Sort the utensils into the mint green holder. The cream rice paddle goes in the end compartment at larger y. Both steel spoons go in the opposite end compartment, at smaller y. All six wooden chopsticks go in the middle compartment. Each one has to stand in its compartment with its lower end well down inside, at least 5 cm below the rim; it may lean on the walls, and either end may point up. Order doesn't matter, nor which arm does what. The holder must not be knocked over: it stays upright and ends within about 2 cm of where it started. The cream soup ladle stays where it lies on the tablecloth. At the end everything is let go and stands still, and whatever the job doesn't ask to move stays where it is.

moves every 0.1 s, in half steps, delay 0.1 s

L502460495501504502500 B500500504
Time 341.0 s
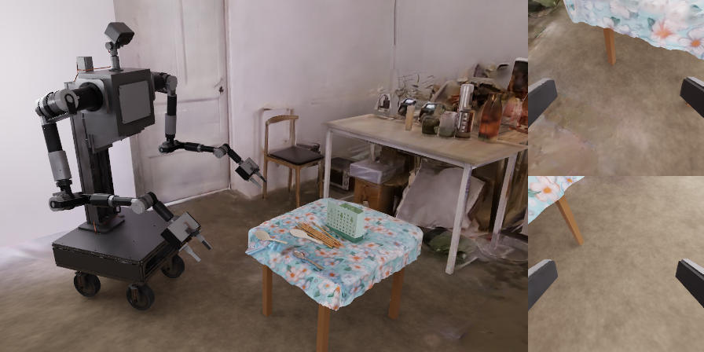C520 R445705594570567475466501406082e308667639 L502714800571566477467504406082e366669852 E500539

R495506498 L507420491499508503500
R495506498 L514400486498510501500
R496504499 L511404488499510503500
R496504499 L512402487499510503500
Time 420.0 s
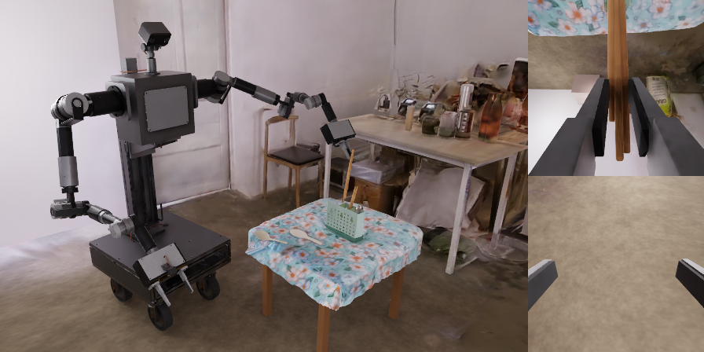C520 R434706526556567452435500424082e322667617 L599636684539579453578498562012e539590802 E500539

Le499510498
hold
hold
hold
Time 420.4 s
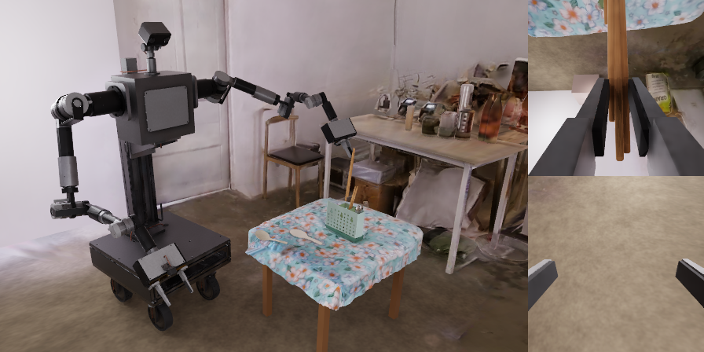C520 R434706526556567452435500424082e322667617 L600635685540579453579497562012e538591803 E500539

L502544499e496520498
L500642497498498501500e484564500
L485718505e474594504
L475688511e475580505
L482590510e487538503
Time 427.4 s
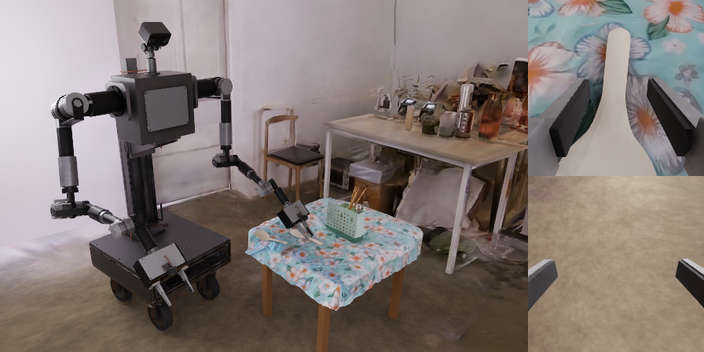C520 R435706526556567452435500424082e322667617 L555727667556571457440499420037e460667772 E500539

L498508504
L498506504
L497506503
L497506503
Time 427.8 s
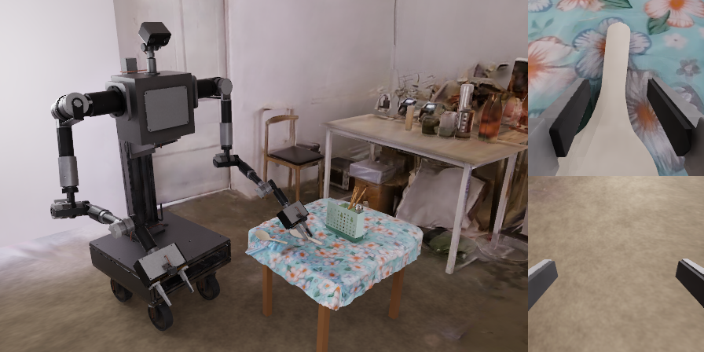C520 R435706526556567452435500424082e322667617 L554728667556571457440499420037e461668773 E500539

L495508504
L495508504
L495508504
L500500500
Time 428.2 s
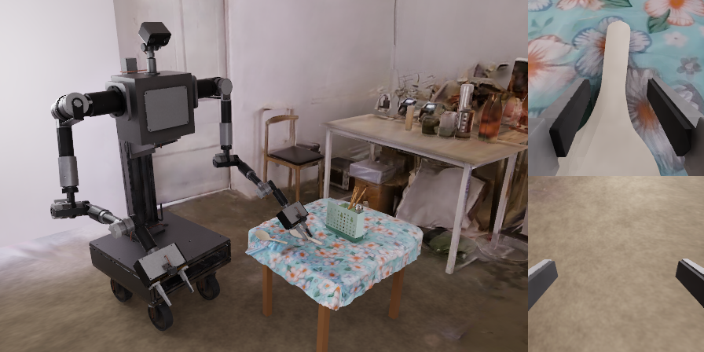C520 R435706526556567452435500424082e322667617 L554729668557570456440499420037e460668773 E500539

L500500500
hold
hold
L497504503500500500495
L495508504500500500495
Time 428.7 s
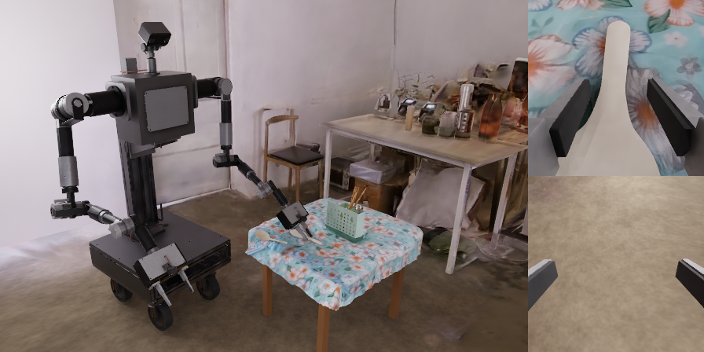C520 R435706526556567452435500424082e322667617 L554729667557570456440499420036e460668773 E500539

L498508504500500500489
L498504504500500500489
L497504503501500502489
L498506504503500500489
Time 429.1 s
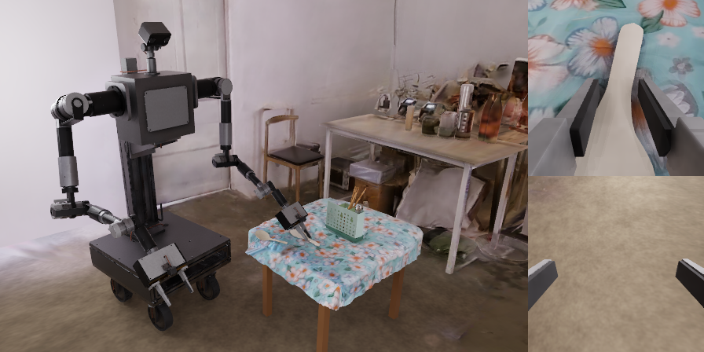C520 R434706526556567452435500424082e322667617 L553729666557569455440498420023e460668774 E500539

L506460500502500499489
L510416497500500500490
L507440496500500500490e519498507
L503482497499500498495
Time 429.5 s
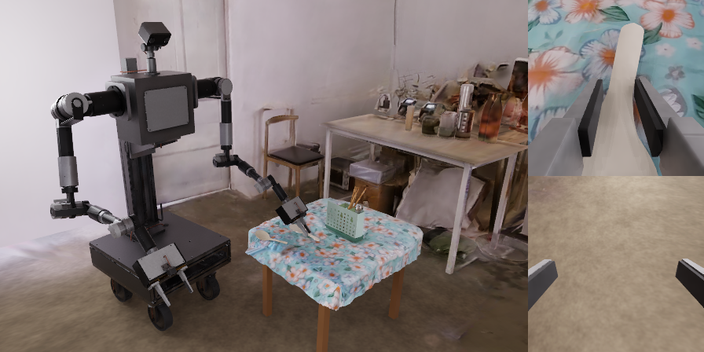C520 R434706526556567452435500424082e322667617 L554721668556571457440499420020e461668774 E500539

L502498499500500500495
L500500500500500500495
L500500500500500500505
L500500500
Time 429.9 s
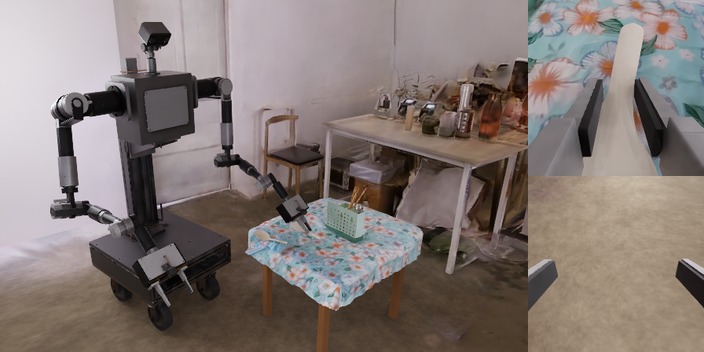C520 R434706526556567452435500424082e322667617 L554720667556571457440499420020e463667775 E500539

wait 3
L515460511
L529422525
L547410533507514496500
L555418540519528497500
L564420547520532496500
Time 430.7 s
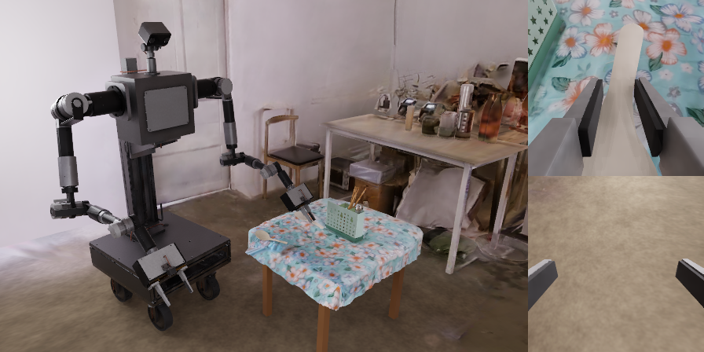C520 R434706526556567452435500424082e322667617 L560707673552573457434503425020e472665780 E500539

L567420548517532496500
L569424549517532496500
L570424551517532496500
L570426554517532496500
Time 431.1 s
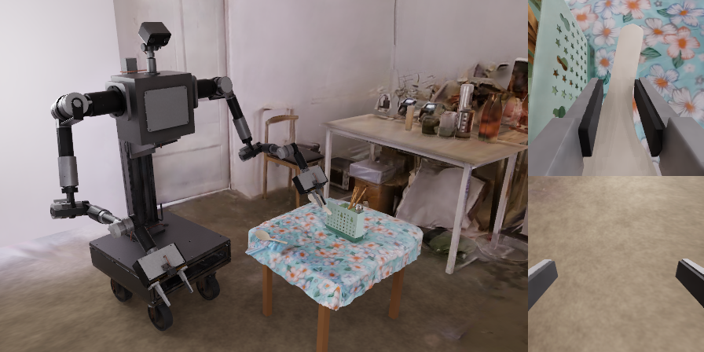C520 R434706526556567452435500424082e322667617 L572692683542579455417513445020e496654791 E500539

L573428554516532494500
L573428554515532495500
L573430554515534495500
L546456532522556476500
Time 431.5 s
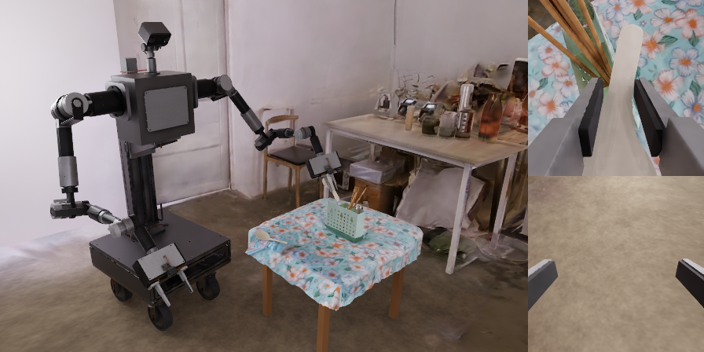C520 R434706526556567452435500424082e322667617 L586677694532583455407521471020e514638800 E500539

L516484510530576458500
L500500503533582456500
L498504504533584456500
L504498505532584454500
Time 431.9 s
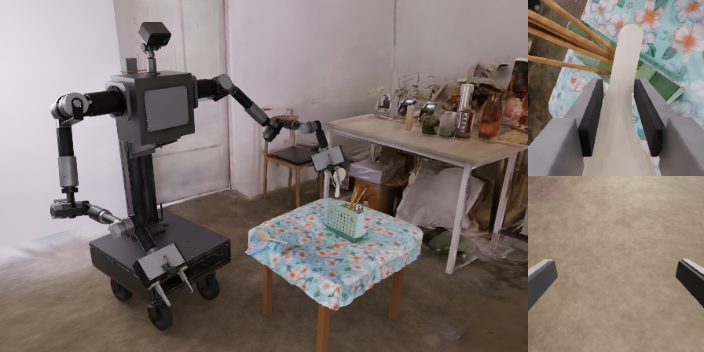C520 R434706526556567452435500424082e322667617 L589674696531584455417547531020e523625806 E500539

L503500503532584454500
L503498503532584454500
L501498502532584454500
L501498502532582454500
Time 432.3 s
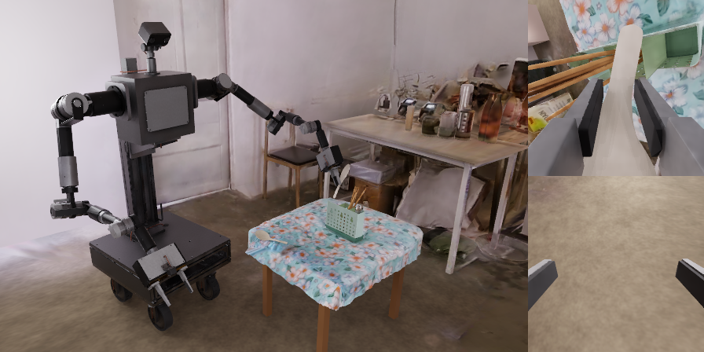C520 R434706526556567452435500424082e322667617 L590674697531584455476553581020e528615811 E500539

L501498502532582454500
L501498502532584454500
L503498503532584454500
L501498502518546474500
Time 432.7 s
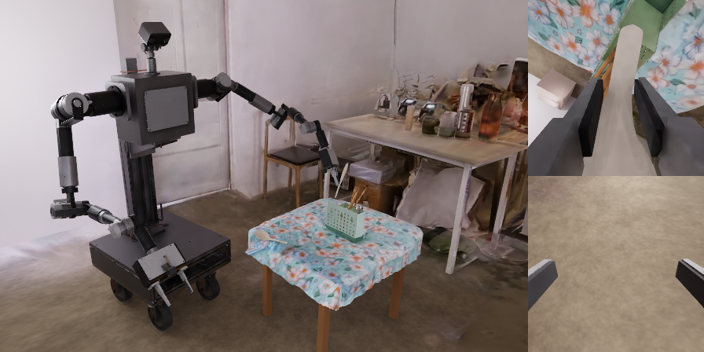C520 R434706526556567452435500424082e322667617 L590674697531584455548527583020e531607812 E500539

L501498502505508496500
hold
hold
hold
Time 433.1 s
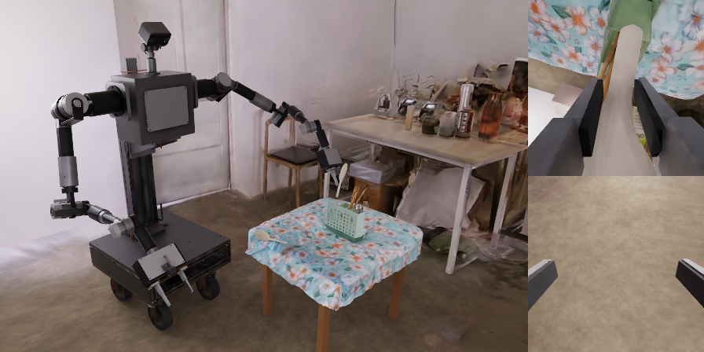C520 R434706526556567452435500424082e322667617 L590674697531584455559520578020e532604813 E500539

hold
L500512500
L500524500
L500528500
L498530501
L500530503
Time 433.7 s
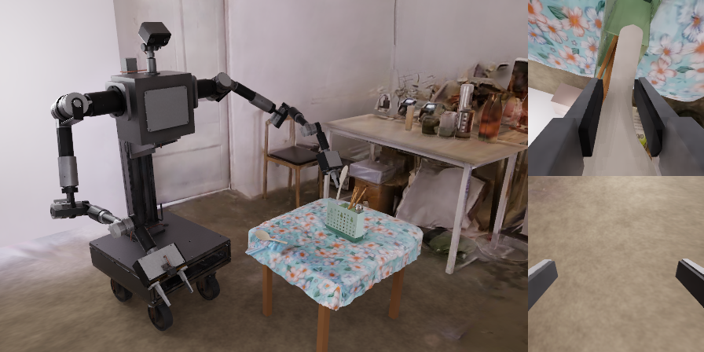C520 R434706526556567452435500424082e322667617 L591677697531584455558520579020e532606812 E500539

L500530503
L500528500
L500528500
L500528500
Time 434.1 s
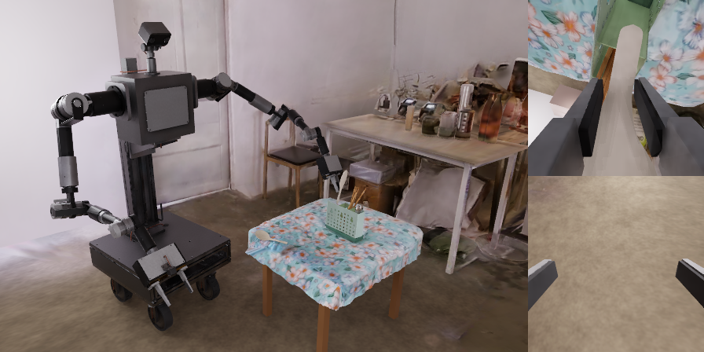C520 R434706526556567452435500424082e322667617 L591683697531584455558520579020e531608812 E500539

L500528503e490522498
L498530501e490524498
L500530500
L500526500
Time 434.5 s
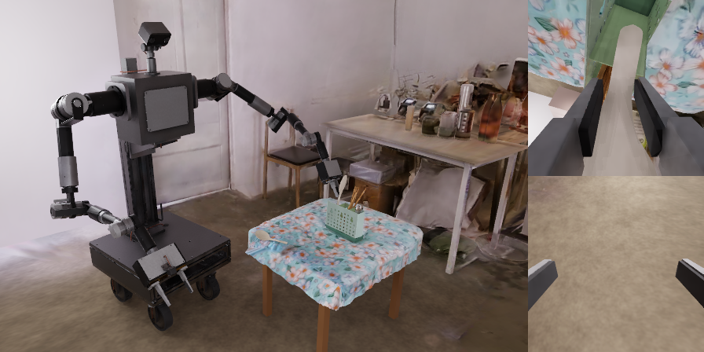C520 R434706526556567452435500424082e322667617 L591689698531584456559520579020e530612811 E500539

L498524501
L498518501
L501516502
L501516502
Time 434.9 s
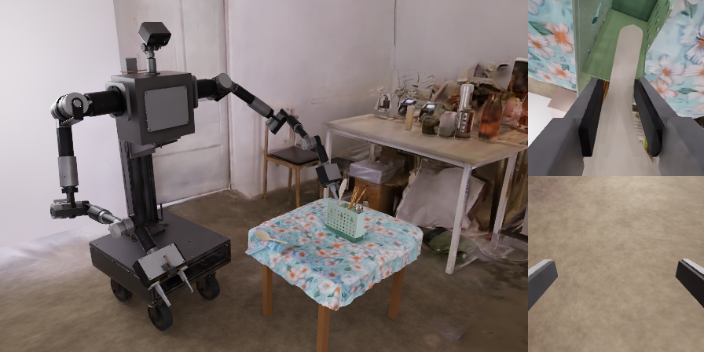C520 R434706526556567452435500424082e322667617 L591693698531584456559520579020e529614810 E500539

L498518501
L499516498
L500514500
L500512500
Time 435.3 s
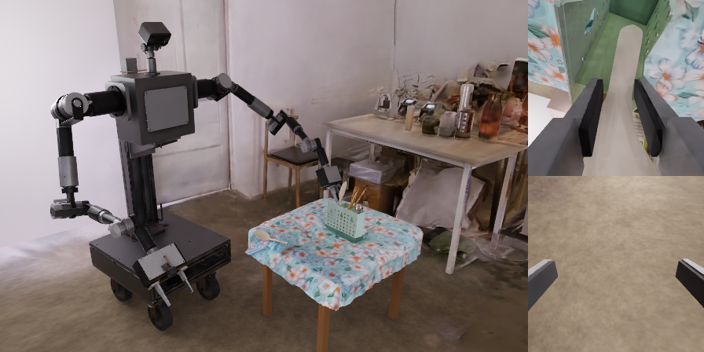C520 R434706526556567452435500424082e322667617 L592696698531584456558520579020e528615809 E500539

L500512500
L500510500
L498510501
L500510500
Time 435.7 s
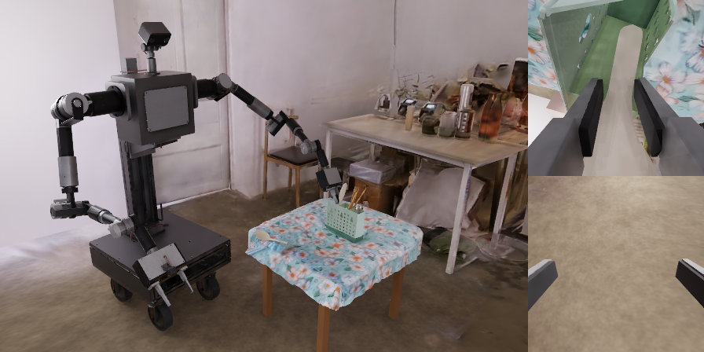C520 R434706526556567452435500424082e322667617 L592699698531584456558520579020e528616809 E500539

L500510500
L500508500
L498508501
L498508501
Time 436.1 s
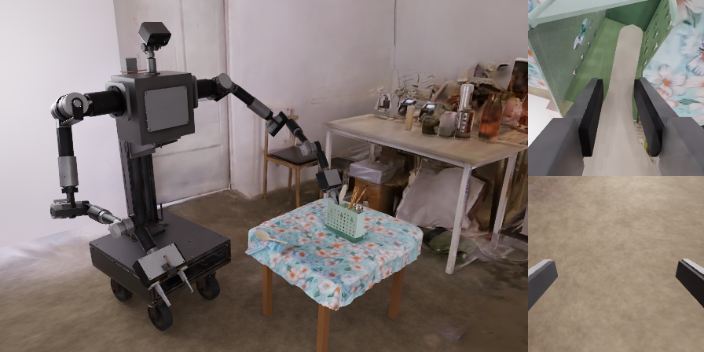C520 R434706526556567452435500424082e322667617 L592700698531584456558520579020e528617809 E500539

L500510500
L500510500
L500508500
L500508500
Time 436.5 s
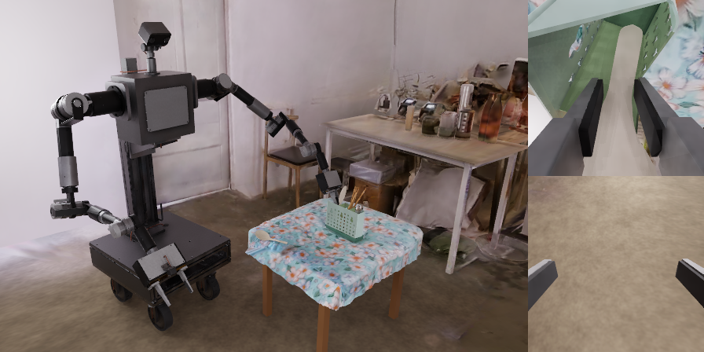C520 R434706526556567452435500424082e322667617 L592702698531584456558520579020e527618808 E500539

L499506498
hold
hold
hold
